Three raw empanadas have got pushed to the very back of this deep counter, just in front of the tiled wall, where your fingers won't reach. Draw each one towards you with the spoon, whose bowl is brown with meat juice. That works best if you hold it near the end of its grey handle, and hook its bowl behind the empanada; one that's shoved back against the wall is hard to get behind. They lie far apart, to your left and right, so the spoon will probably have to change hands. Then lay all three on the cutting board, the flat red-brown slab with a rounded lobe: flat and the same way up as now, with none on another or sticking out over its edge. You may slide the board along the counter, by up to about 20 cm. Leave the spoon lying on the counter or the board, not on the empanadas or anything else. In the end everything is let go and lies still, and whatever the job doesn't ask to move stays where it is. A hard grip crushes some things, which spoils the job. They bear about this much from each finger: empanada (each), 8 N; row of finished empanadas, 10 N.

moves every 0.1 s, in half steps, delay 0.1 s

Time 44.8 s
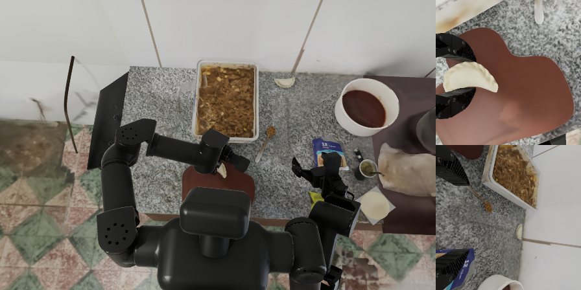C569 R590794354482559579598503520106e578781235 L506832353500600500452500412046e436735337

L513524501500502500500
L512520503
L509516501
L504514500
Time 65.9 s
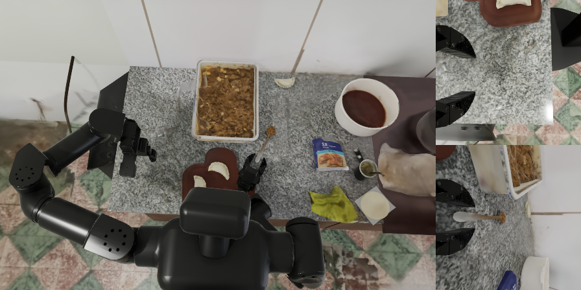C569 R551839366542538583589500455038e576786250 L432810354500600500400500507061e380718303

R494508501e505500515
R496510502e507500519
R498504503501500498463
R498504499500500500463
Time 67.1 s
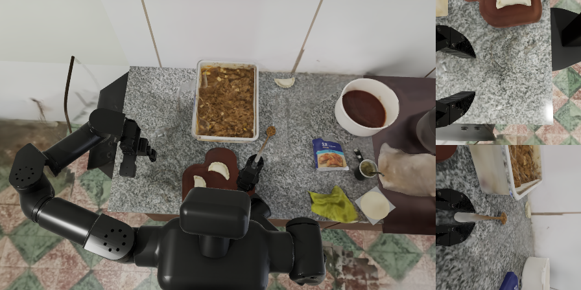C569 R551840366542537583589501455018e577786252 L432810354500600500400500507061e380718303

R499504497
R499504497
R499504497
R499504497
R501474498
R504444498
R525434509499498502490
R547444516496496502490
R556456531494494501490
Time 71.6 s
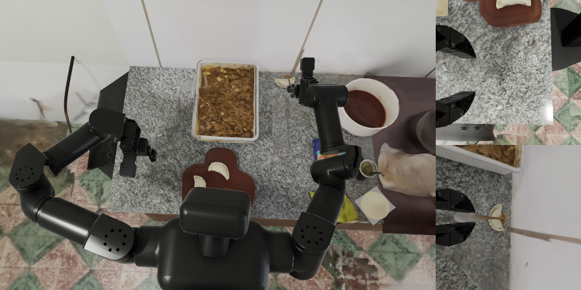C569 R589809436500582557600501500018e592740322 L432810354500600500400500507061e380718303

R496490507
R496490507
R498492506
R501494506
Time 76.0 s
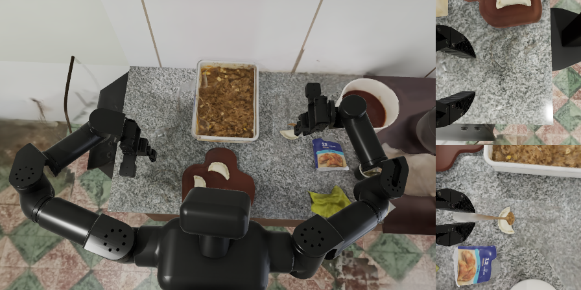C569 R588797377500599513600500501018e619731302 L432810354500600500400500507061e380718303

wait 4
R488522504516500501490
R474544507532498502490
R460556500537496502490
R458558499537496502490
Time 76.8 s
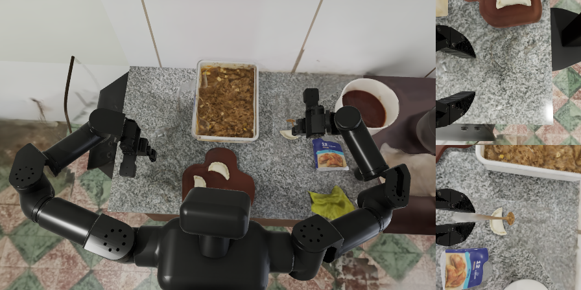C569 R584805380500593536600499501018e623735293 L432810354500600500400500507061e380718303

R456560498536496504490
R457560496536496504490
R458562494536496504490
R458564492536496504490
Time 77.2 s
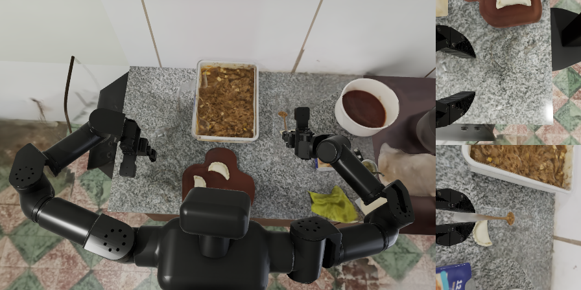C569 R578813383499581559600500503018e626740282 L432810354500600500400500507061e380718303

R457568489534496503490
R455570488534496503490
R456570491530496505490
R463568488524498504490
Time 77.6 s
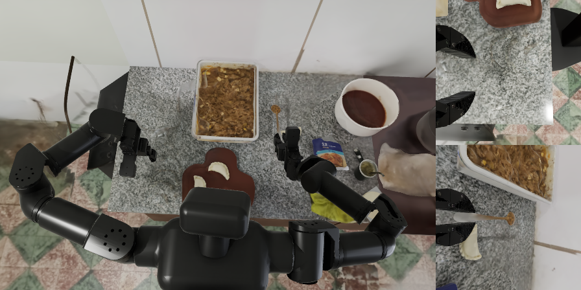C569 R570825384496561579600499506018e624748275 L432810354500600500400500507061e380718303

R477552492518500502490
R484544492508500503490
R492536497
R491528499502498501490
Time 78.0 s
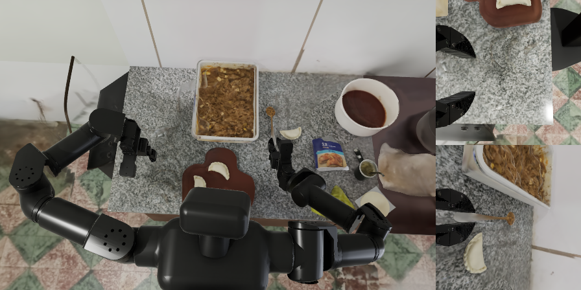C569 R568833384496555584600499505018e619756272 L432810354500600500400500507061e380718303

R491522499e486522489
R495520497502500501490e486520489
R497514498
R497512501
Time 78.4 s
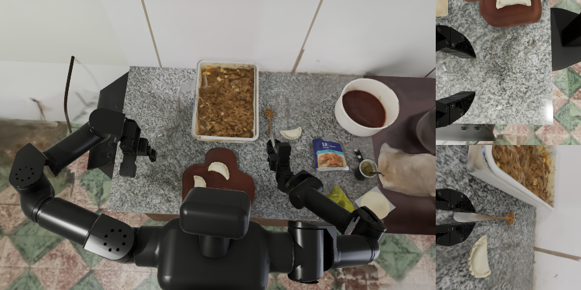C569 R568837384496554584600499506018e617760272 L432810354500600500400500507061e380718303

R496512500
R494512498
R494512498
R494508498
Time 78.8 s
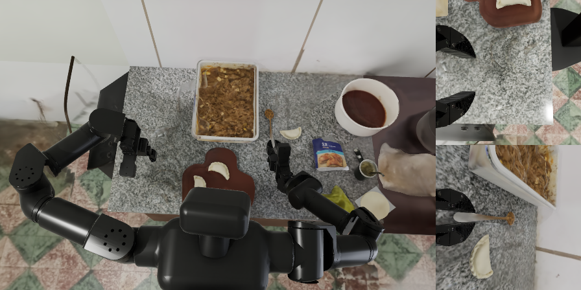C569 R567839384496553584600499506018e616761272 L432810354500600500400500507061e380718303

R495504497
R494502498
R494502498
R494500498
R494500498
R496500500
hold
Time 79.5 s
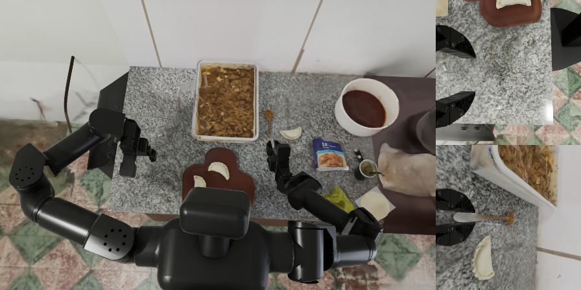C569 R567840384496553584600499506018e616761271 L432810354500600500400500507061e380718303

hold
hold
R500500500502500501524
R500500500502500501524
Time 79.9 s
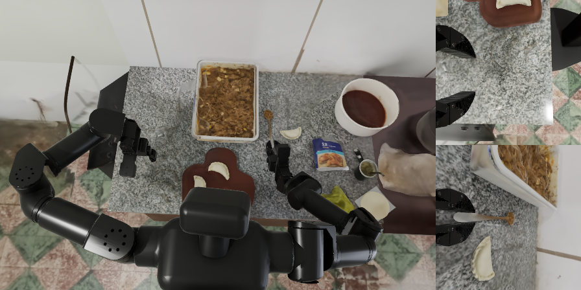C569 R567840384495553585600500506026e616761271 L432810354500600500400500507061e380718303

R501502498500500500520
R500500500500500500508
hold
hold
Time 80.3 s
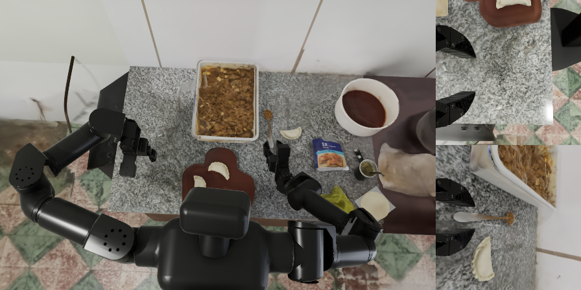C569 R567840384495553585600500506040e617760271 L432810354500600500400500507061e380718303

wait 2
R502470501
R502440501498498499500
R511440509495486490506
R515458514491474485506
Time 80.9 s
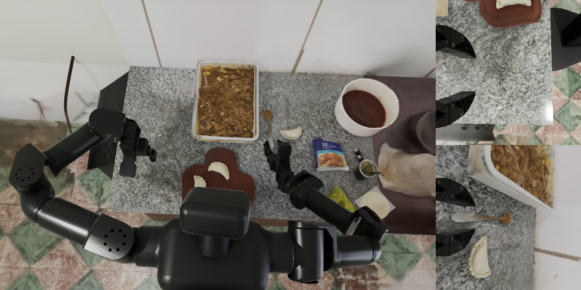C569 R567832383491557582599496513043e620755272 L432810354500600500400500507061e380718303

R521476516490470482510
R522486517490470482508
R522494514489470481510
R524496515489472481507
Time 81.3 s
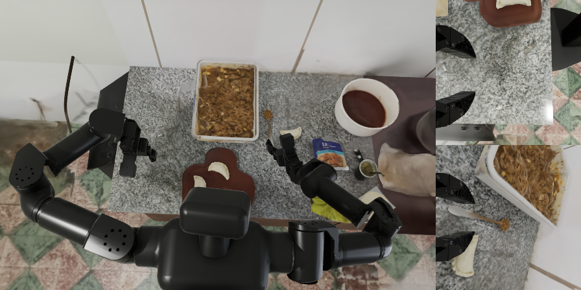C569 R569831385482565574593488534053e624748276 L432810354500600500400500507061e380718303

R524494515490472482509
R524494515490470482506
R525496514489472481507
R524494515489472481500
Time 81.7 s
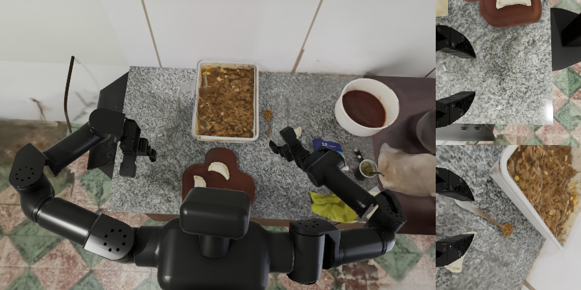C569 R574831386475575561579479558062e624744281 L432810354500600500400500507061e380718303

R521494516488472482505
R519496515488472482500e491498525
R519496515490470482500e491500525
R517496514489472484500
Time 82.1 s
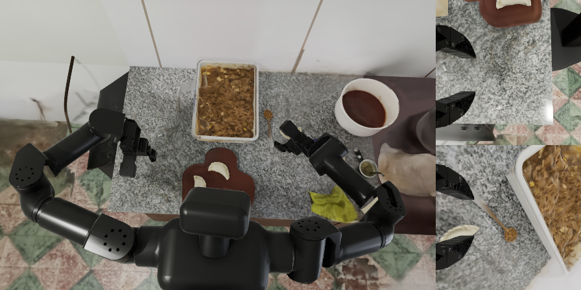C569 R577832388473584548561477576066e623742287 L432810354500600500400500507061e380718303

R520498513488472482500
R518498512489472484500
R518496512489470484500
R517498511488470482500
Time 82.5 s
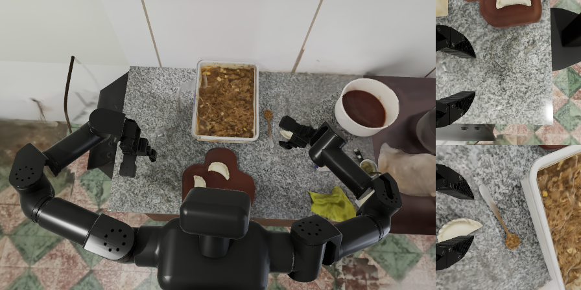C569 R581832389475591533539478589066e621740294 L432810354500600500400500507061e380718303

R517498514490472482500
R517498514490470482500
R520500510488470482500
R518498512488470482500
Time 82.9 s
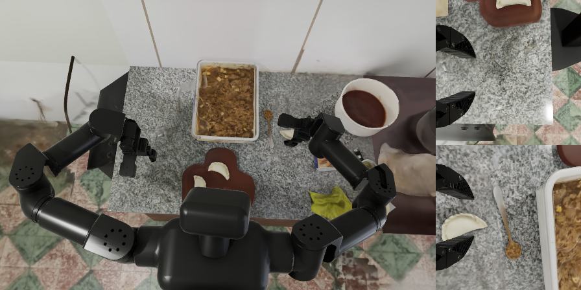C569 R584832390480596521519482597066e617739300 L432810354500600500400500507061e380718303

R518498512488470482500
R517498514488472482500
R512498510495484490500
R511498509497486491500
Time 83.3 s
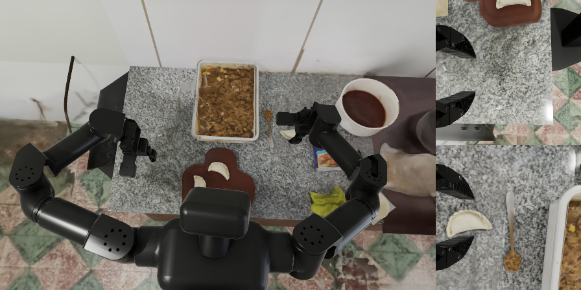C569 R587832392488599511499489599066e613738307 L432810354500600500400500507061e380718303

R516500505493482488500
R511498509492482490500
R512498508492482490500
R512498508493482488500
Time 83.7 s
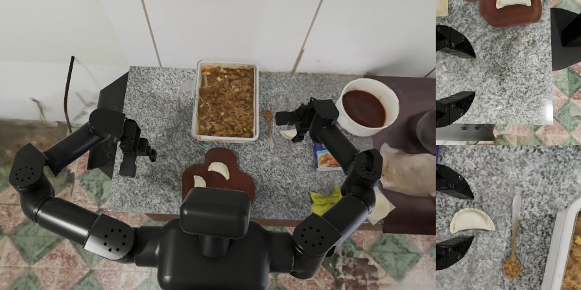C569 R590832392494600504485495599066e609737311 L432810354500600500400500507061e380718303

R512498508493482488500
R508498505495488492500
R507498504
hold
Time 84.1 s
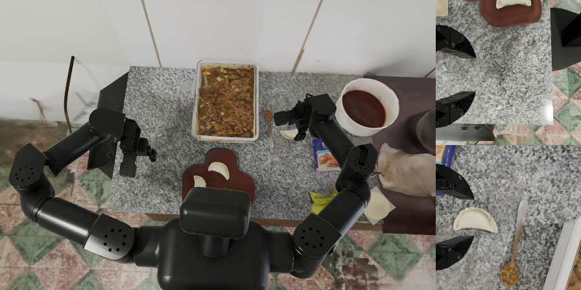C569 R591832393500600500477500597066e606737314 L432810354500600500400500507061e380718303

hold
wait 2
R502522501500500500495
R502544501500502500495
R500552496498504499495
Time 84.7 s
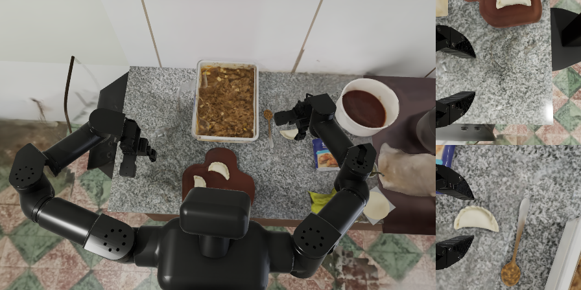C569 R591837394500600501477499597062e604738315 L432810354500600500400500507061e380718303

R502546494
R501532498
R502524497
R501514498500500500495
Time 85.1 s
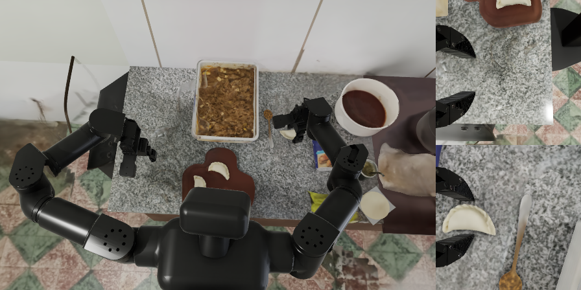C569 R592843394500600500478500598060e601741317 L432810354500600500400500507061e380718303

R499506497500500500495
R500502500500500500495
R500502500500500500495
R501502498500500500495
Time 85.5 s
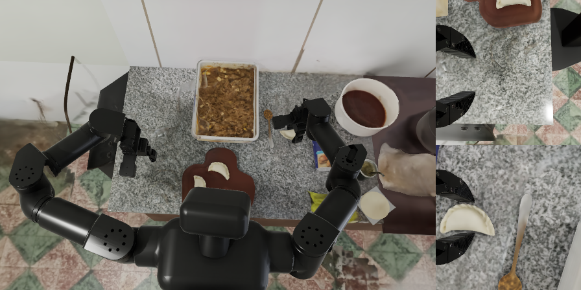C569 R592843394500600500478500598054e600742317 L432810354500600500400500507061e380718303

R498502499500500500495
R501502498500500500495
R503502499500500500495
hold
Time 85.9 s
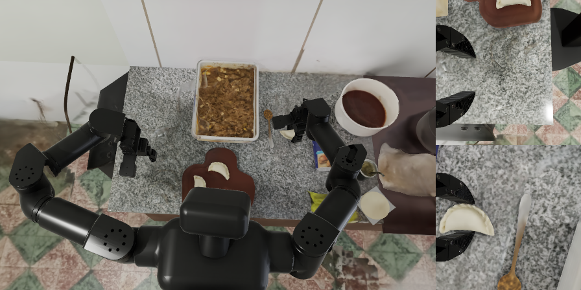C569 R591843394500600500478500597049e600742317 L432810354500600500400500507061e380718303

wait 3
R500498500
R500496500
R500492500
R500488500
R502476501
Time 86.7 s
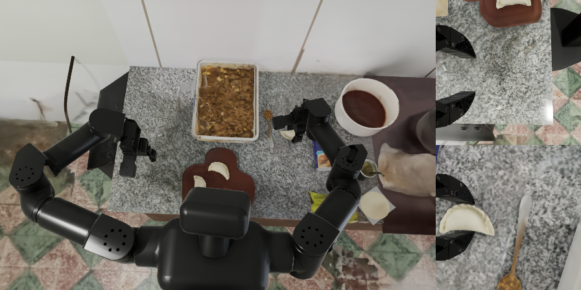C569 R592842393500600500477501597048e601741316 L432810354500600500400500507061e380718303

R501466503
R498454506
R497446508
R497462508
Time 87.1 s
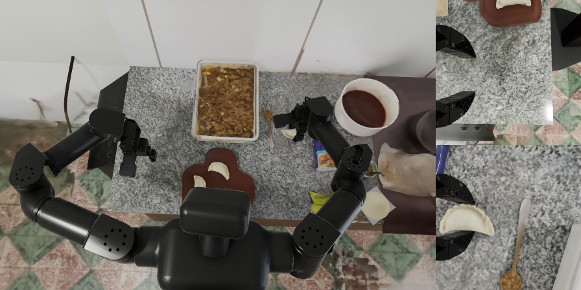C569 R592835393500600499477501597048e604738315 L432810354500600500400500507061e380718303

R498482506
R499494502
R501494503
R501494503
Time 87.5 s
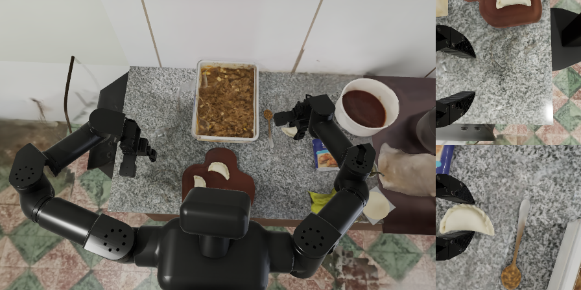C569 R592834393500600500477500597048e605737315 L432810354500600500400500507061e380718303

R499494502
R499494502
R499496502
hold
hold
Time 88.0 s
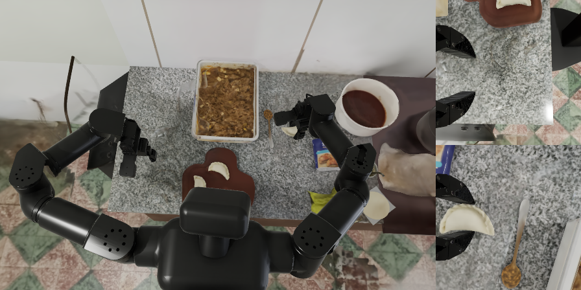C569 R591833393500600500476500597048e607737313 L432810354500600500400500507061e380718303

hold
R481498481500486500500
R465496463500470500500
R452496452500462500500
R450496451500462500500
R449496450499462502500
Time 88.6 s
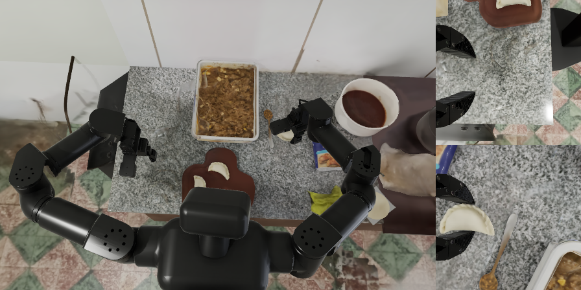C569 R583832385500600500455500590048e610735311 L432810354500600500400500507061e380718303

R452496450499462502500
R453496451500462500500
R452496450500462500500
R449498450500462500500
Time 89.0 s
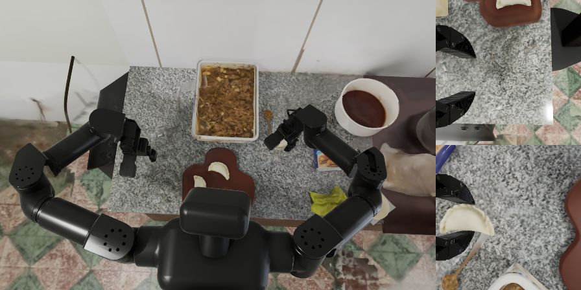C569 R574831375500600500433500574048e614734308 L432810354500600500400500507061e380718303

R452498450500462500500
R450498449499462502500
R452498450499462502500e504510491
R452498450500462500500e502512494
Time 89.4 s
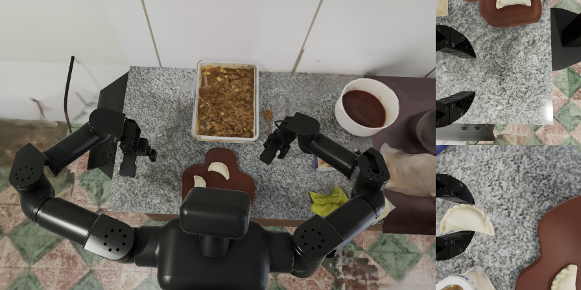C569 R563830365500600500414500550048e615734306 L432810354500600500400500507061e380718303

R449502446499462502500
R449502446499462502500
R449502446500462500500
R445502448500460500500
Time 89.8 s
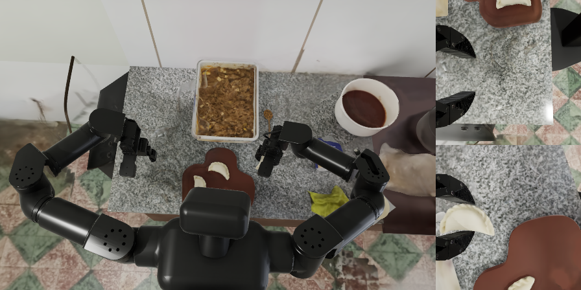C569 R555830356500600501404500529048e615735306 L432810354500600500400500507061e380718303

R445502448497460501500
R448504447497462501500
R450504449500462500500
R451504447500460500500
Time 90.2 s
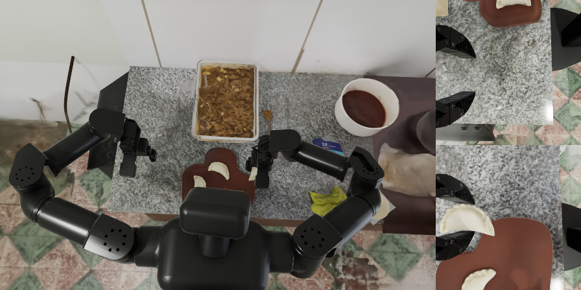C569 R545830346500600500400500502048e612736309 L432810354500600500400500507061e380718303

R448504447500460500500
R448504447500462500500
R449504446497462501500e473522516
R452504450497464501500e471524515
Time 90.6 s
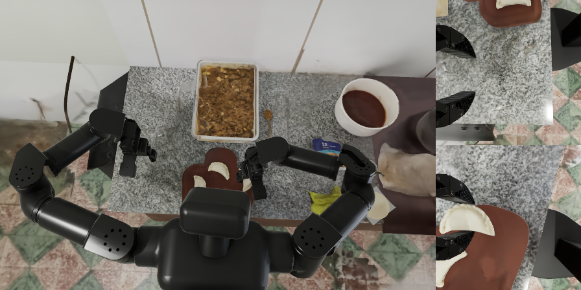C569 R534831335500600500404501471048e607738312 L432810354500600500400500507061e380718303

R456506455499468502500
R466504464499476502500
R480516473498484499500
R486524481500488500500
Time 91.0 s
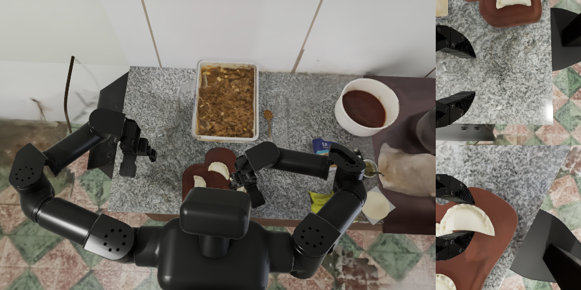C569 R528832330500600501409500458048e603741314 L432810354500600500400500507061e380718303

R489524484497492501500
R491520485497494501500
R493516488
R496514488
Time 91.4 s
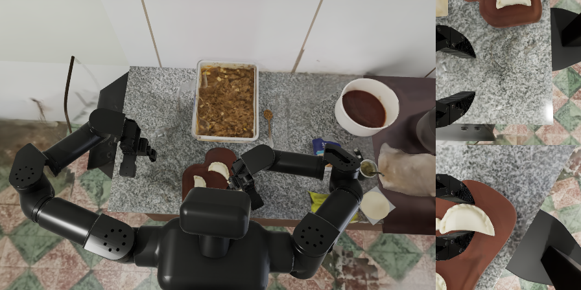C569 R527836328500600501411500455048e601743315 L432810354500600500400500507061e380718303

R497514491
R497516493
R497516493
R497514493
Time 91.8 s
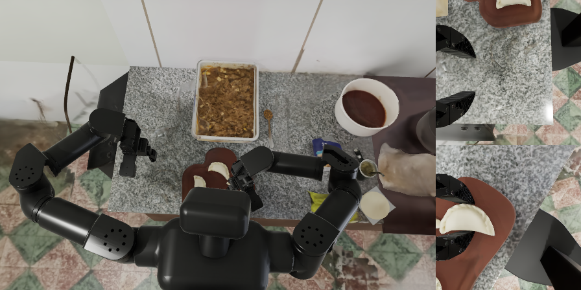C569 R527838328500600501411500455048e601744315 L432810354500600500400500507061e380718303

R498508492
R497504493
R497504493
R497504493
R497504493
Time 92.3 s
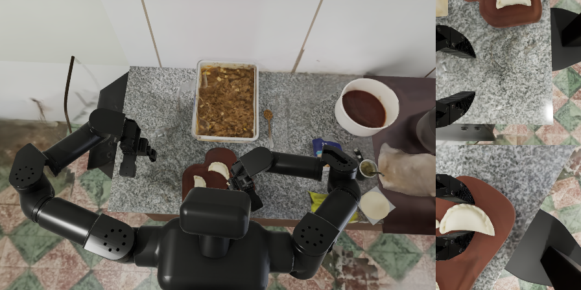C569 R527838328500600500411500454048e600744315 L432810354500600500400500507061e380718303

R498502496
hold
hold
hold
R501500498500498500515
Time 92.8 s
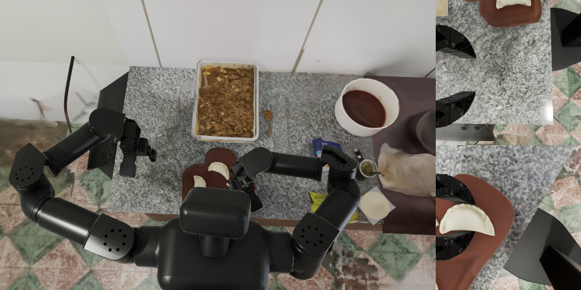C569 R526839328500600500411500454050e600744315 L432810354500600500400500507061e380718303

R501500498500498500515
R500500500500500500511
hold
hold
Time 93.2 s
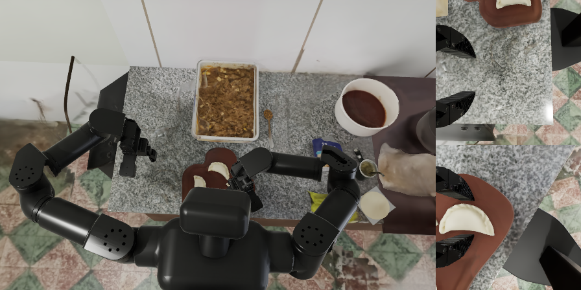C569 R526839327500600500411500454062e601744315 L432810354500600500400500507061e380718303

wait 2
R502468501
R502438501
R521428509
R538432508
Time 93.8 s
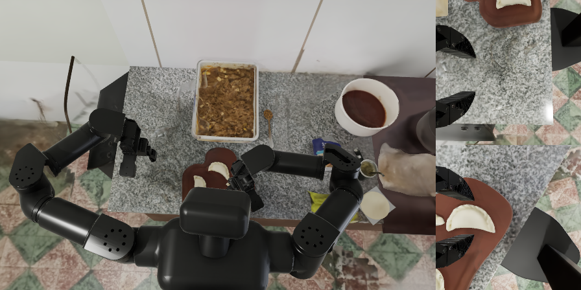C569 R529828326499600499411499454062e605739314 L432810354500600500400500507061e380718303

R552444505
R556454505
R560460503
R557460504
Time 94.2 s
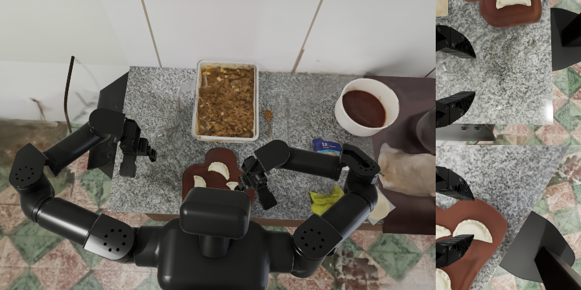C569 R540819326500600499411499454062e613732308 L432810354500600500400500507061e380718303

R557460504
R558462502
R558462502e535480456
R558460502e533482457
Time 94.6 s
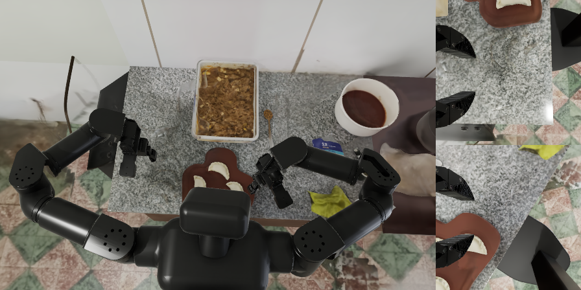C569 R552811326499600499412499453062e621727301 L432810354500600500400500507061e380718303

R557462501
R557464501
R533476505
R511490505
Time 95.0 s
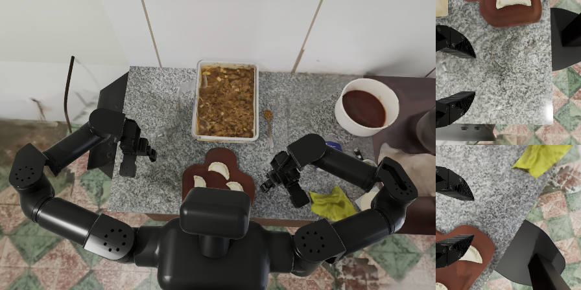C569 R560806326500600500411499454062e625724295 L432810354500600500400500507061e380718303

hold
hold
hold
hold
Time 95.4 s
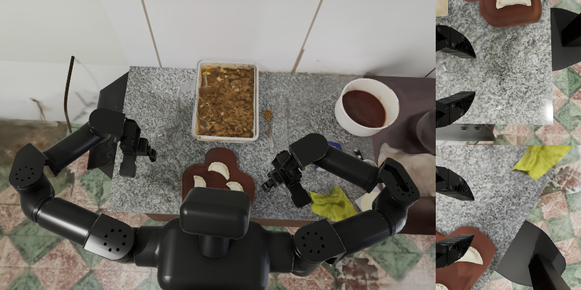C569 R560806326500600500411499454062e625723294 L432810354500600500400500507061e380718303

hold
hold
hold
hold
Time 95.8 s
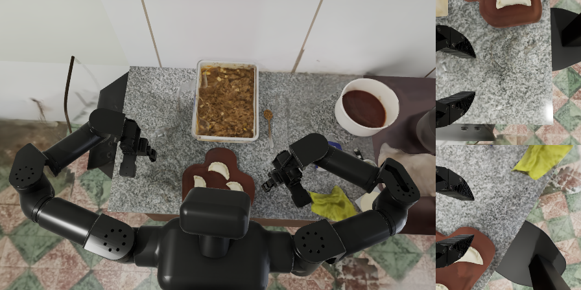C569 R560806326500600500411500454062e626723294 L432810354500600500400500507061e380718303

hold
hold
hold
hold
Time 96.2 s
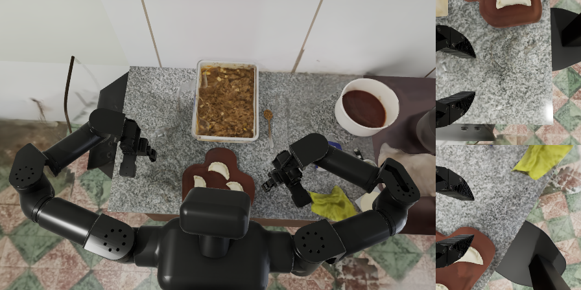C569 R560806326500600500411500454062e626723294 L432810354500600500400500507061e380718303

done
